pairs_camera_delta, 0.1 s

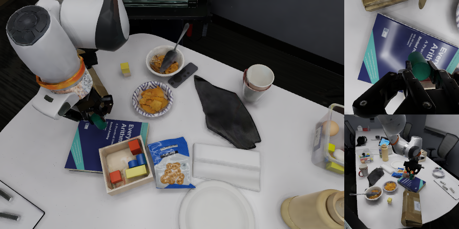R -220 13 650, 1 45 89, 96 -25 11, 31. Camera 732, -1 -45 -89

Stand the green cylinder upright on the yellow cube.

position x=+10 y=-59 z=+14 rotation rx=-0.1 ry=+0.4 rz=-0.3 grip=-31
